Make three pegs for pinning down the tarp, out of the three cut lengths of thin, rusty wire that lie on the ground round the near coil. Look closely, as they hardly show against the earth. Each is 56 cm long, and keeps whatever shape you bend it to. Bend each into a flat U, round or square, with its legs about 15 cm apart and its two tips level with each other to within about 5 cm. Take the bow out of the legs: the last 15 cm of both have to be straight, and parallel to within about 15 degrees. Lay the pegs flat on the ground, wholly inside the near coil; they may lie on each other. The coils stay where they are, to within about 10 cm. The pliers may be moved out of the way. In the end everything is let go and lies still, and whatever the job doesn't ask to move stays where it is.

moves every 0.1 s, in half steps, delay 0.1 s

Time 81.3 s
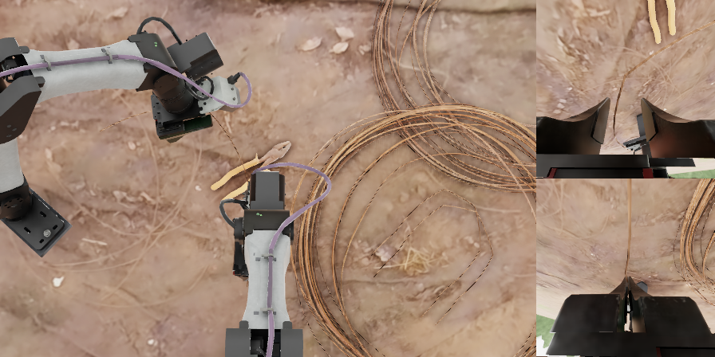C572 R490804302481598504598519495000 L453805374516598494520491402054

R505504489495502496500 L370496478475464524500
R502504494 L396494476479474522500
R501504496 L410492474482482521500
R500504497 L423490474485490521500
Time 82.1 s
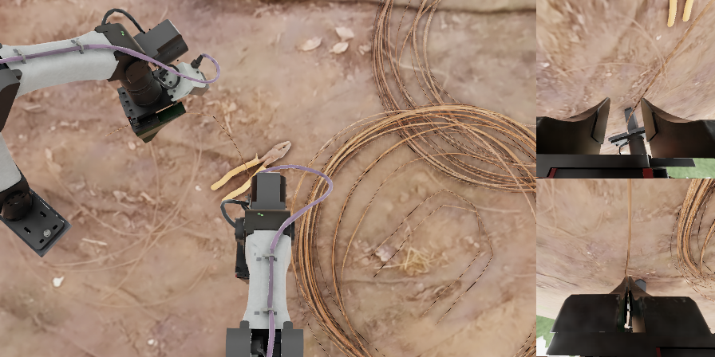C572 R491804301483599501598517494000 L441806374516598489539483410054

L436488476490498520500
L442488478490500520500
L452492480490502517500
L463496483492502514500
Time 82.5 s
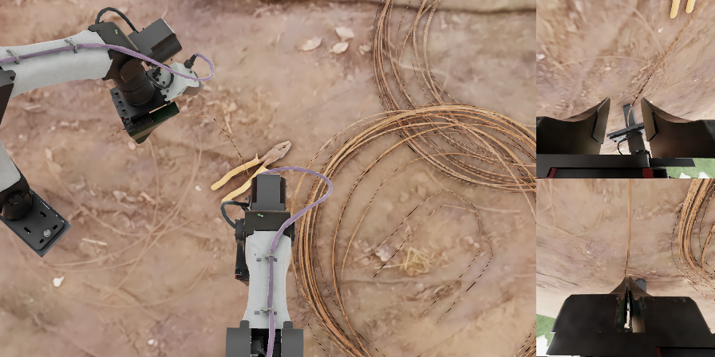C572 R491805300483599501598517494000 L436805373513598486542482411054

L471498489495502514500
L480498490497502510500
L488500496498502506500
L496500499
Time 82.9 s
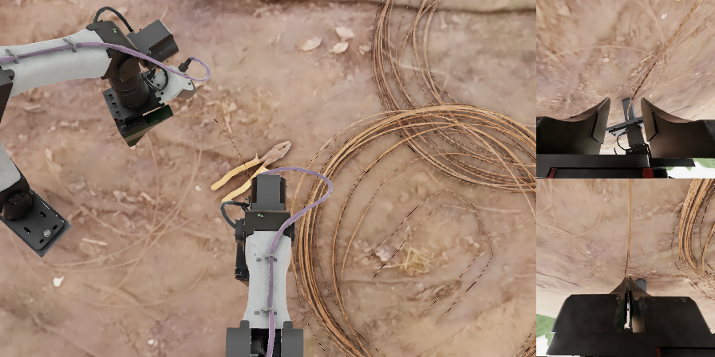C572 R491805300483599501598517494000 L433805371508598484542482411054

hold
hold
hold
hold
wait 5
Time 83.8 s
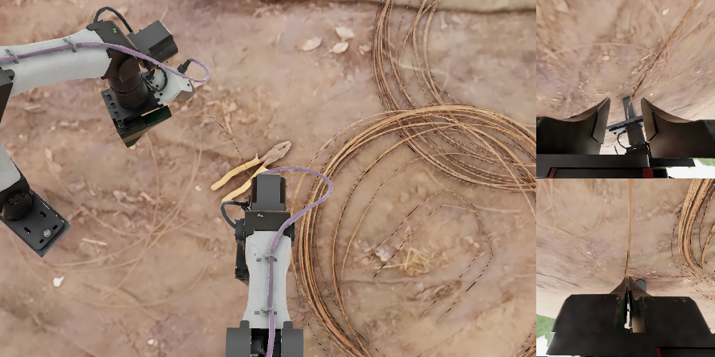C572 R491805300483599501598517494000 L433805371507598483542482411054

hold
L502500501501500498460
L503500502501500498460
L503500502501500498461
L502500501501500498484
